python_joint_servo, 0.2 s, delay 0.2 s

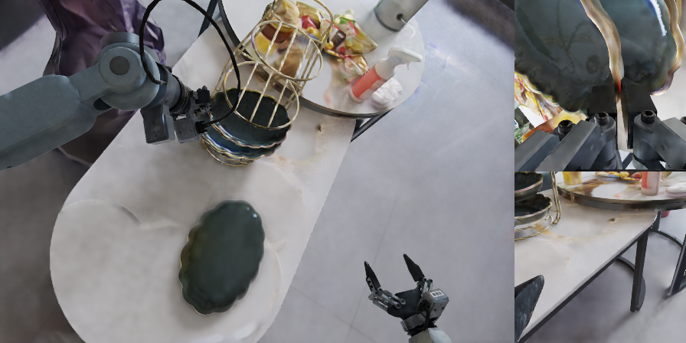R joints -103 48 83 111 45 -24 -46, 420 -448 138, 88 37 -29, 39 -92 2, 101. L joints 0 -59 23 -89 35 -20 64, 636 -15 112, 47 -52 -71, -18 73 -66, 5. Camera 145 65 842, 45 -25 -86, 17 -92 35
right.servo_j([-1.789, 0.838, 1.457, 1.946, 0.783, -0.412, -0.802])
right.gripper.move(0.101)
left.servo_j([-0.004, -1.033, 0.398, -1.558, 0.608, -0.354, 1.119])
left.gripper.move(0.005)

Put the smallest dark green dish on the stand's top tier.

left.servo_j([0.004, -1.023, 0.394, -1.581, 0.607, -0.342, 1.115])
left.gripper.move(0.000)
